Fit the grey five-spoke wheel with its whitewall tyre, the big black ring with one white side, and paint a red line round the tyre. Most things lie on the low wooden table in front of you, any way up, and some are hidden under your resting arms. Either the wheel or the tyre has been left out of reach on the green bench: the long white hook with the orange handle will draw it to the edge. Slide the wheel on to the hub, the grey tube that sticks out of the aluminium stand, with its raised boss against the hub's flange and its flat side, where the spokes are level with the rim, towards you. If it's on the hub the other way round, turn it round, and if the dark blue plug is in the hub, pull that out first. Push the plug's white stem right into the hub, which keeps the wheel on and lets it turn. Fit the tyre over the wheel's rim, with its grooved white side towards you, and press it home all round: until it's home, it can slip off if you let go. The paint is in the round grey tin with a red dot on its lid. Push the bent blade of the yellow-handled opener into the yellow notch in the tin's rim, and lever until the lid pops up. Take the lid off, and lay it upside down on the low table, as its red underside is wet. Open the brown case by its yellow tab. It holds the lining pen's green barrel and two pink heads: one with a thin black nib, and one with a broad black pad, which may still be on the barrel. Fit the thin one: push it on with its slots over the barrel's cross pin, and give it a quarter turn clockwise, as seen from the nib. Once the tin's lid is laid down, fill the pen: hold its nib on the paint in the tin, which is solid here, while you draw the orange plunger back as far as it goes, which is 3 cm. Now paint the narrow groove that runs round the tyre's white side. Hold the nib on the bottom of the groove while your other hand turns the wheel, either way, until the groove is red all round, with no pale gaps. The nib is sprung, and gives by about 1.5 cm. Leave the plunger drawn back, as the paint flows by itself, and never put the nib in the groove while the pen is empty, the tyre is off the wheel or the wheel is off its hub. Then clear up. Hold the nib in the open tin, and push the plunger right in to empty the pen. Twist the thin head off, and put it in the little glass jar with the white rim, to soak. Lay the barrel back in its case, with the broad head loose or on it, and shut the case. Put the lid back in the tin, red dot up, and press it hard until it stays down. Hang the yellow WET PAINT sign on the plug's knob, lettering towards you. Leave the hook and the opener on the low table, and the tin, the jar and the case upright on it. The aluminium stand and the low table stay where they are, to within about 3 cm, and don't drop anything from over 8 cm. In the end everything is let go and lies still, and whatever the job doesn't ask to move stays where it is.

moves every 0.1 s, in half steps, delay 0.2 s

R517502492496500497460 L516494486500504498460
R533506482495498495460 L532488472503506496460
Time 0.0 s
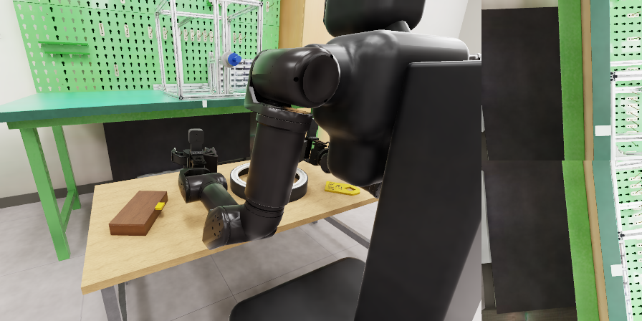C519 R549572538453494588587510547113e622574413 L446571494470490595595506531112e502573360

R569510465489496490460e594496478 L560476443503512492460e495500415
R595516450484496486463e627488469 L583468422504516488460e491492386
R607516440484494482477 L601464413503520490470
R607518438482494483487 L607468411504520488481
R615518441482496483500e615456453 L601468409504520488493
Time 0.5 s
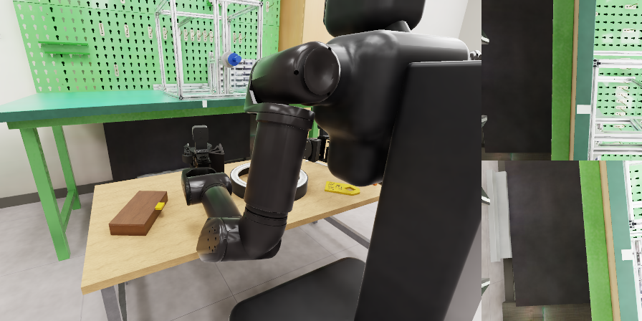C519 R565575529450508586587508550055e639571407 L461563480479488597598498521049e503571343

R615514441482496483500e613446453 L597466410504518488500e505462388
R613518441482496481500 L588472419493520493500e484452395
R613518441482496483500 L586478429484526498500
R615518441482496483500 L570482443473530504500
R619518441480496481500 L558488455462532511500
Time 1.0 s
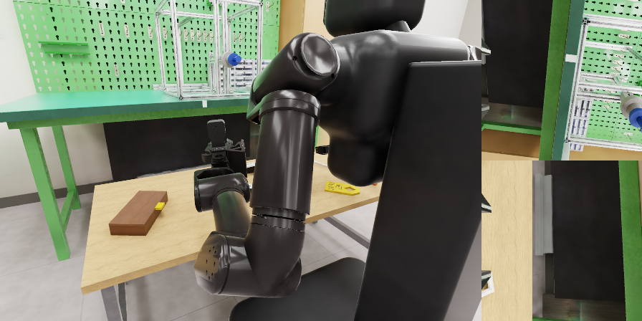C519 R593579514448529581585505553051e663560394 L485556460497492600599490502043e500563321

R619520441480496481500 L544490470451536520500
R619518443482498481500 L535492478444540527500
R617518443482498481500 L524484485445540533500
R613516442482496483500 L519478491447540533500
R586514457486498486500 L510476499462532525500
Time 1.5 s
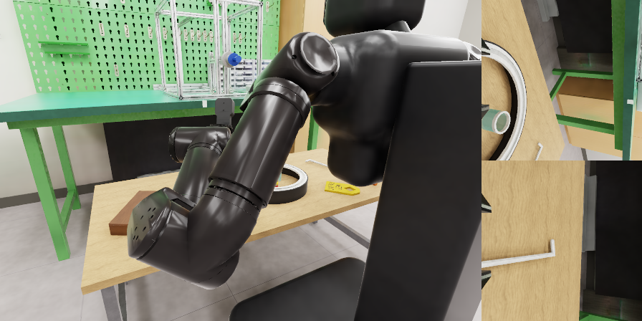C519 R620584499451549572583502556051e676544381 L499559450528541587596495471043e478550321

R562510472489500488500 L499476508477522519500
R528506486495500495500 L499488508488510511500e455458548
R513502496 L497492508e478472511
hold
hold
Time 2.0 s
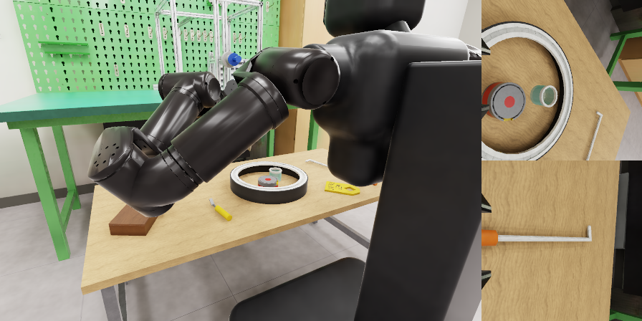C519 R633586493453558567582500557051e680535375 L501556450535562571590500456043e458540341

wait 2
R500516498
R499534496
R495556493
R493568493
R495562493
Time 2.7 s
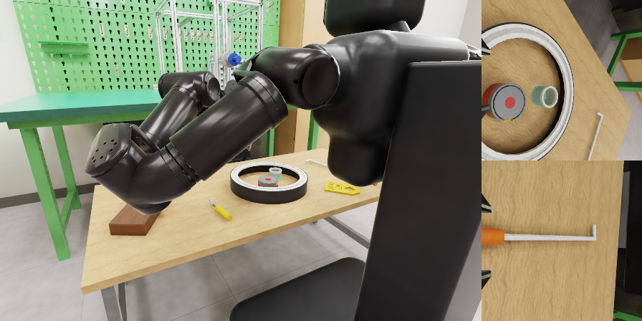C519 R633591493454558568582499557051e679536375 L501556450535562570590500456043e457539341

R495552495
R496540499
R496534499
R498518500500500502460
R498506500500500502460
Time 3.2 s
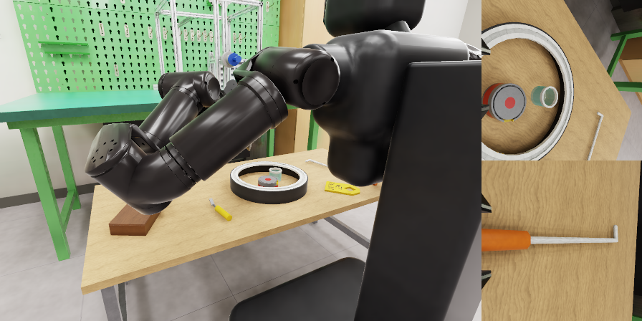C519 R633604492454558567582500557051e677539376 L501556450535562570590500456043e457539341

R498502500500500500470
R498500500500500500488
R498500500500500500489
R498500500500500500489
hold
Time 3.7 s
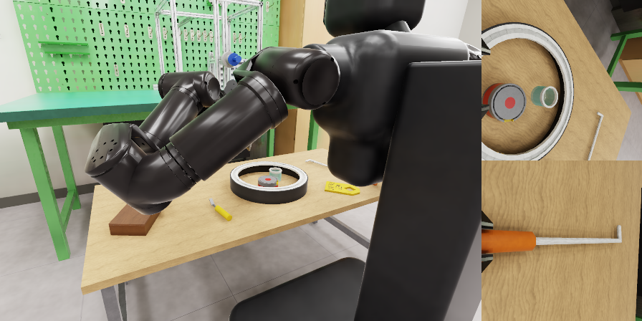C519 R633604492453558567582500557022e677540377 L501556450535562570590500456043e457539341

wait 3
R495480509
R490458517
R488416541511498493490
R488388559520498487490
R494380576538496469490
R501386583553496455490
R499394581557496451490
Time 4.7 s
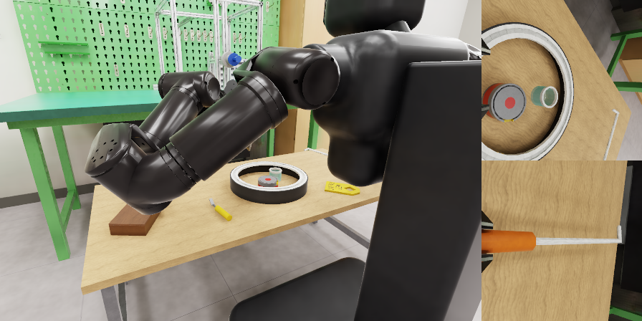C519 R632586502460554574581483556022e680538382 L501556450535562570590500456043e457539341

R498396578557494453490
R498398578557494451490
R500398579557496451490
R500402579557496451490
R501402581555496451490
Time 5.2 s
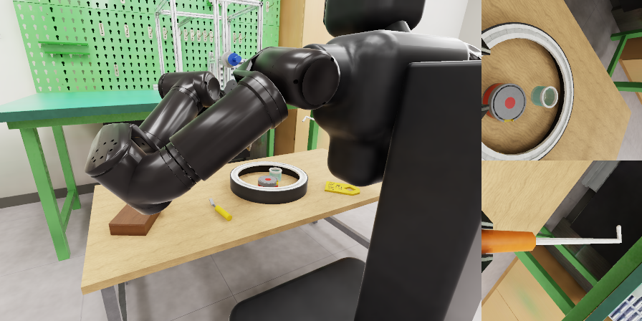C519 R633559523477523595558425532022e686535395 L501556450535562570590500456043e457539341

R501404581553496451490
R499400581553498451490
R489402579535500462490e502474587
R479404578518502470490e498470589
R466392576507504481490
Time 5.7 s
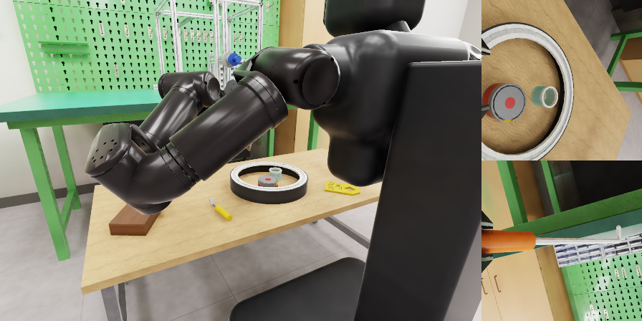C519 R633535543477490597520402494022e690527417 L501556450535562570590500456043e457539341

R458390575496504485490
R452390574494504487490
R451390578494506487490
R450408588494504487490
R449418596494502487490
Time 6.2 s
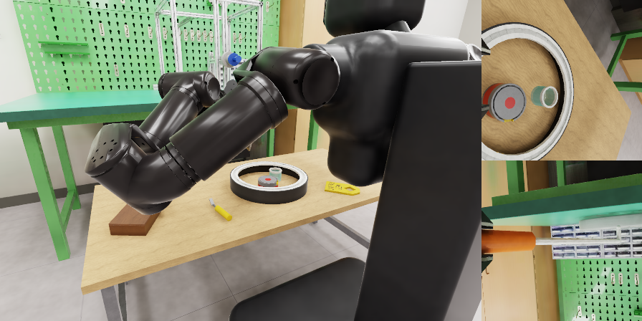C519 R624512563480497598505400498022e685509441 L501556450535562570590500456043e457539341

R454434605494502487490
R449442608494500487490
R462466586493500489490
R474476559497500494490
R488490529
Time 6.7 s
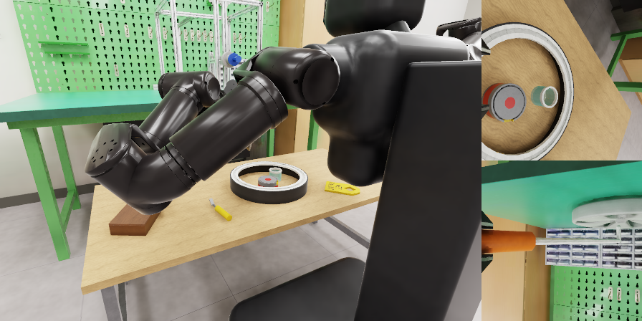C519 R611496587481506598495400505022e669477460 L501556450535562570590500456043e457539341

R497496510e485488506
Re494490501
R498494502
R498492502
R498494500
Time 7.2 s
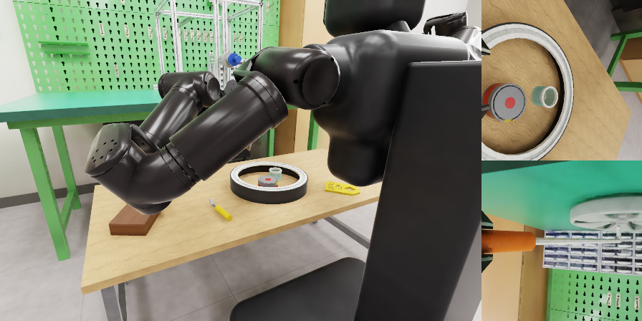C519 R610496590481507598494400506022e663473464 L501556450535562570590500456043e457539341

R498494500
R498494500
R498496502
R498496502
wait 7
R495512493500504500490
R487524488
R480538483500504500490
R482540483500506502490
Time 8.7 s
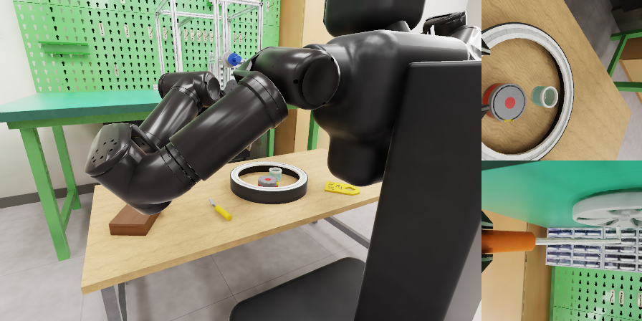C519 R609497590483506598495400505022e662473465 L501556450535562570590500456043e457539341

R484544486500506500490
R485542488
R489544490500504500490
R491542491
R492532483500502500490
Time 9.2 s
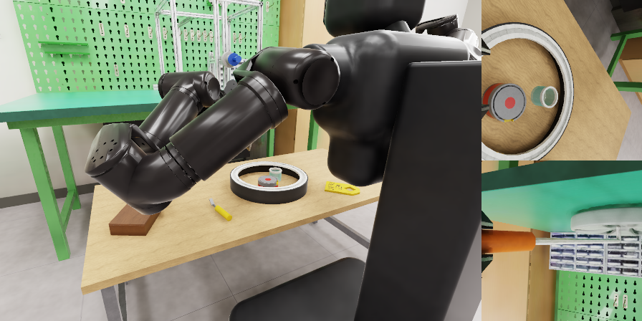C519 R606506587488505599496400504022e660475467 L501556450535562570590500456043e457539341

R499522476500504500490
R504510468
R507504463498504500490
R516500458
R516498456
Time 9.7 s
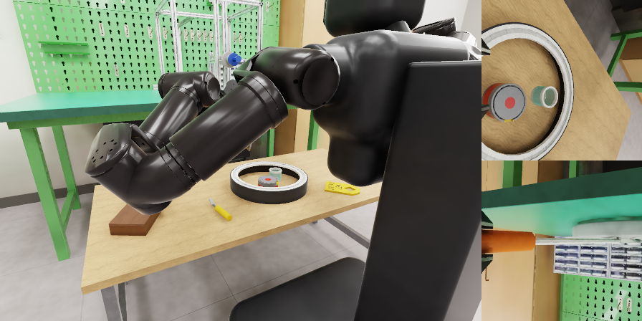C519 R606511580491505599496400505022e661477466 L501556450535562570590500456043e457539341

R527500451
R531500448
R538500445
R540498443
R540498441
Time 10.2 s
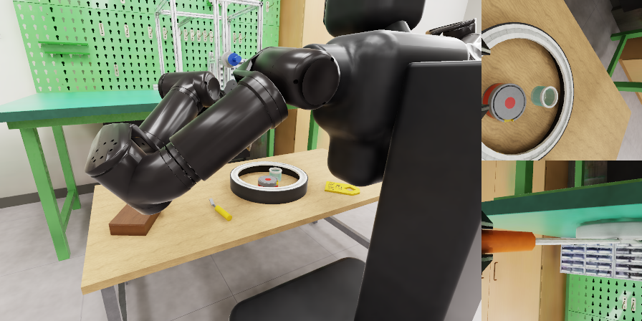C519 R613511568491505599496400505022e672482459 L501556450535562570590500456043e457539341

R542498445
R523500463500498502490e542570459
R509500465501496504490
R512496471
R536494460
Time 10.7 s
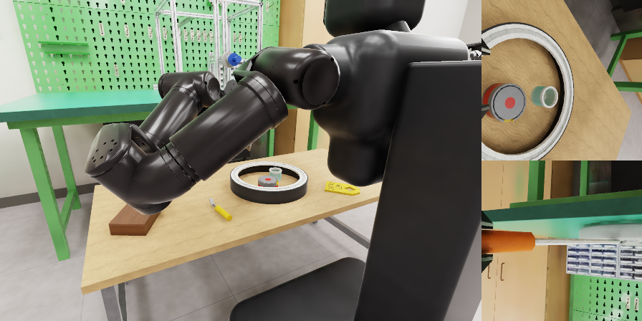C519 R620512557490505599497400505022e683490447 L501556450535562570590500456043e457539341

R545492450
R544496441
R542500445
R539500447
R535502450
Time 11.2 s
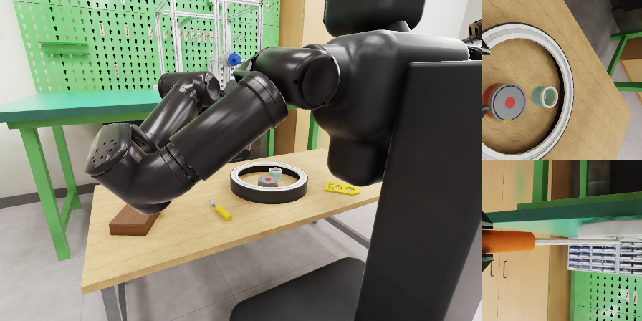C519 R630511545489504599497400504022e685473435 L501556450535562570590500456043e457539341

R530502454498498500490
R526504459
R527504463
R520504468
R518504470
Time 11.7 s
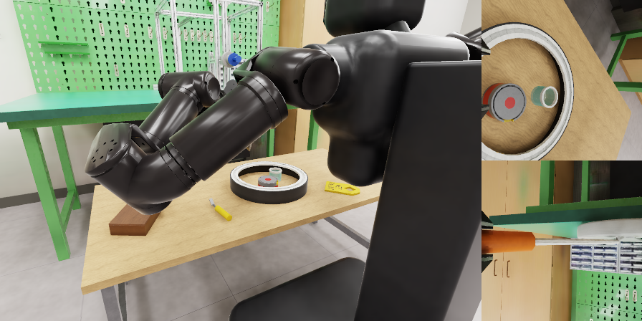C519 R637510534488504599497400504022e686463423 L501556450535562570590500456043e457539341

R508504483
R503502492
hold
hold
hold
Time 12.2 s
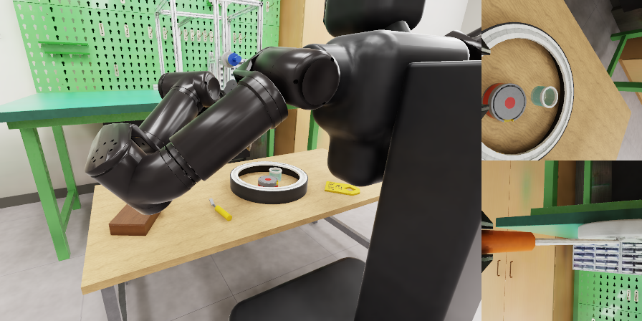C519 R639511531489505599497400504022e685460418 L501556450535562570590500456043e457539341

hold
R497486504502500502490
R495468509
R477468509507486505490
R463478505511474508490
R452532498502458512490
R442566494498444514490
R455606506474458517490
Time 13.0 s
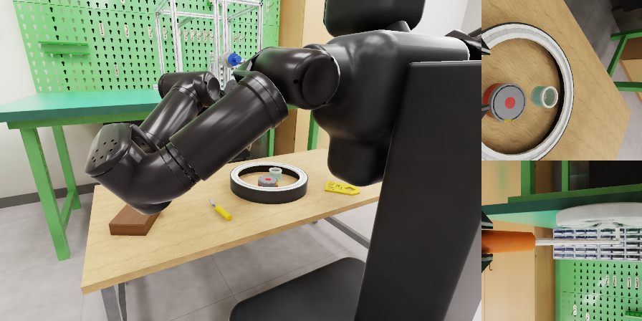C519 R629506531468498595503400499022e686462418 L501556450535562570590500456043e457539341

R467622518453476518490
R465620523443484519490
R466622528437488518490
R464620529437488520490
R463620531437488520490
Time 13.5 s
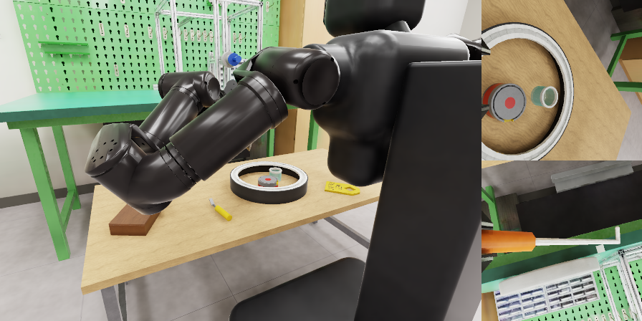C519 R618536534443526578515410541022e687474430 L501556450535562570590500456043e457539341

R463620531437490520490
R463616531439492520490
R463616531439492520490
R465618534437492520490
R465616536437492520490
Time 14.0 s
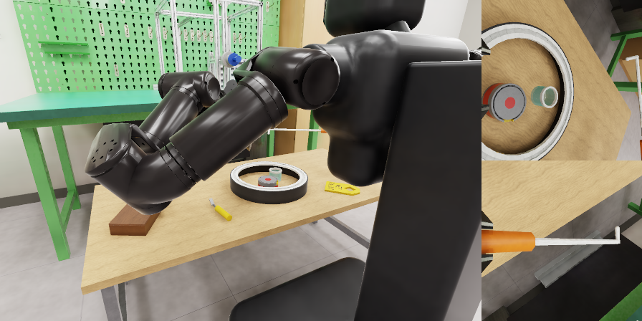C519 R607568539429554546520453586022e683499446 L501556450535562570590500456043e457539341

R462612539439492520490
R473588535457498516490
R486568528474502511490
R498554516489502505490
R499546510
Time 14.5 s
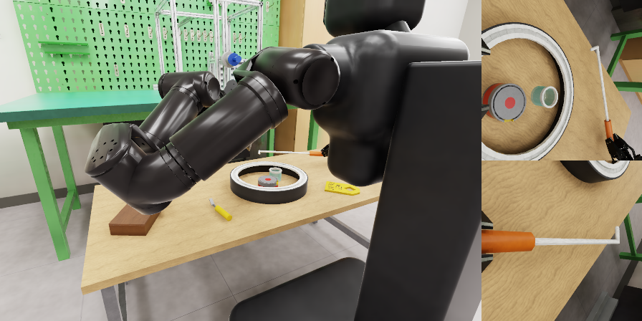C519 R600595544419557514516499599022e667529458 L501556450535562570590500456043e457539341

R500540502
R502540500
R500524500
R500508500
hold
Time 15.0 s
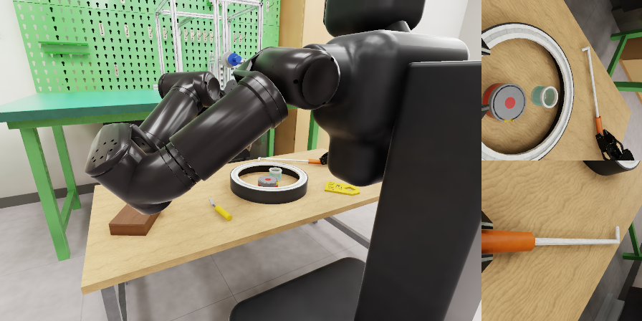C519 R600604545419557514517500599022e659535461 L501556450535562570590500456043e457539341

hold
hold
R498500498498498500524
R498500500500498500524
R500500502500500500520
R500502500500502500506
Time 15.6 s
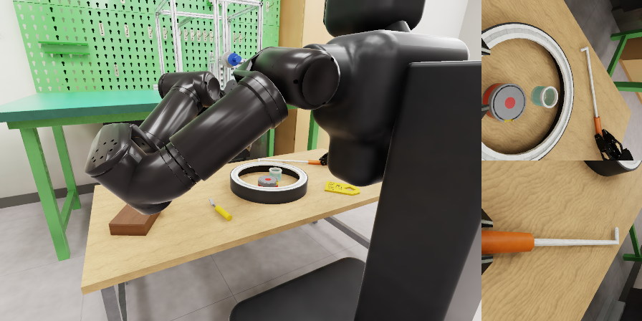C519 R600604545419557514516500599039e658536461 L501556450535562570590500456043e457539341

hold
hold
hold
hold
R502480500
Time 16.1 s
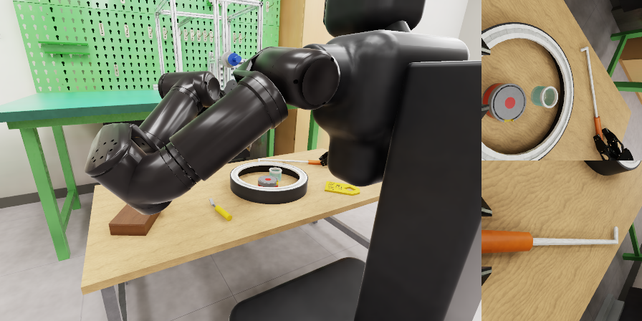C519 R600604545419557514517500599045e660534460 L501556450535562570590500456043e457539341

R500460500
R495426505512502498500
R489404509525504495500
R480390513549506494531
R473390521568510491531
R470394514570510489522
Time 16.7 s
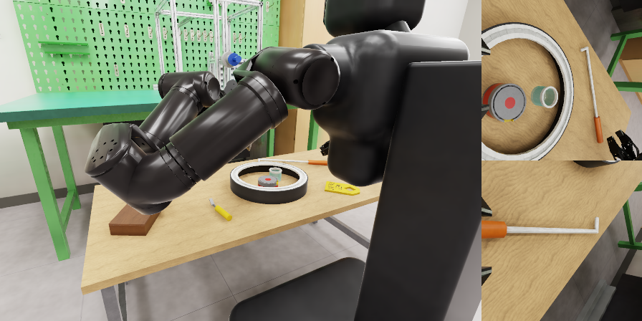C519 R599584550422555531523479595053e670525457 L501556450535562570590500456043e457539341

R466394514570510489506
R468392516570510489500
R470392516570512487500
R475390519565518479500
R477386521560524474500
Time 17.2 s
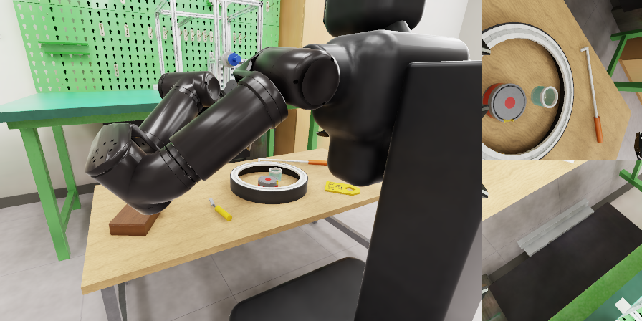C519 R593556557434528570528423557075e678515453 L501556450535562570590500456043e457539341

R477370523557528467500
R479366523551534463500
R473386535543530467500
R470412546534528470500
R482458532518516484500
